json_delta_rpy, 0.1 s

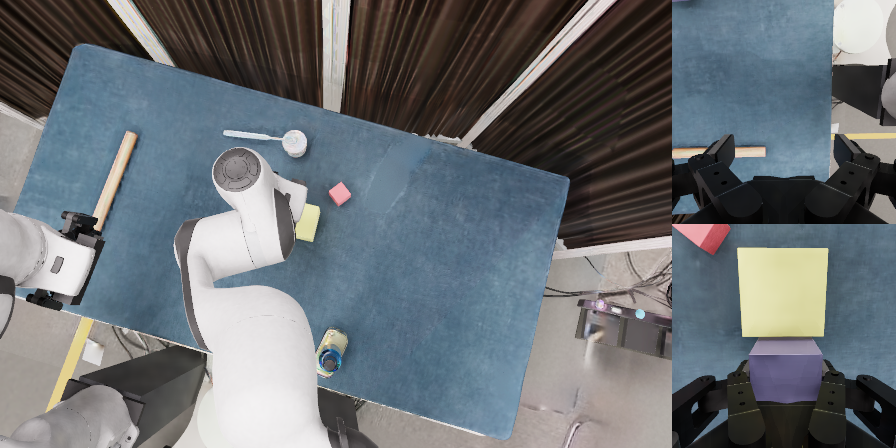R 521 32 82, -2 -2 -100, -100 -7 2, 44. L 326 248 301, -4 1 -100, -100 1 4, 85. Camera 403 -150 1107, 13 4 -99, 30 -95 0

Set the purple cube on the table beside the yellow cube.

{"right": {"position": {"x": 0.0, "y": -0.2, "z": -3.9}, "grip": 0.05}}
